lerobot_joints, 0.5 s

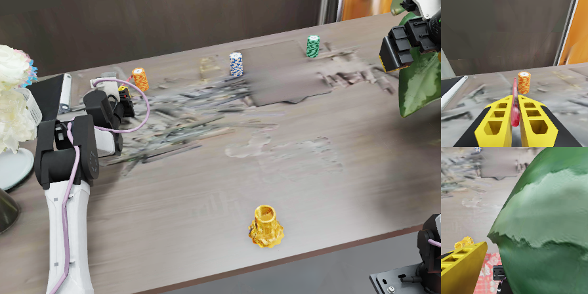R joints -12 77 97 -84 -6 -11, 271 -354 307, 45 0 -89, -1 -100 0, 94. L joints -4 155 105 50 8 0, 697 246 84, 98 -20 -1, -20 -98 0, 7. Camera -242 72 701, 71 -7 -70, -19 -98 -9
{"right_j1.pos": -12.4, "right_j2.pos": 76.7, "right_j3.pos": 96.9, "right_j4.pos": -83.8, "right_j5.pos": -5.5, "right_j6.pos": -10.7, "right_grip.pos": 100, "left_j1.pos": -3.5, "left_j2.pos": 155.0, "left_j3.pos": 104.7, "left_j4.pos": 49.6, "left_j5.pos": 7.9, "left_j6.pos": 0.1, "left_grip.pos": 7}

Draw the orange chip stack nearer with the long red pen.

{"right_j1.pos": -12.4, "right_j2.pos": 76.7, "right_j3.pos": 96.9, "right_j4.pos": -83.8, "right_j5.pos": -5.5, "right_j6.pos": -10.7, "right_grip.pos": 100, "left_j1.pos": -4.2, "left_j2.pos": 155.2, "left_j3.pos": 103.2, "left_j4.pos": 50.5, "left_j5.pos": 25.3, "left_j6.pos": 0.3, "left_grip.pos": 0}
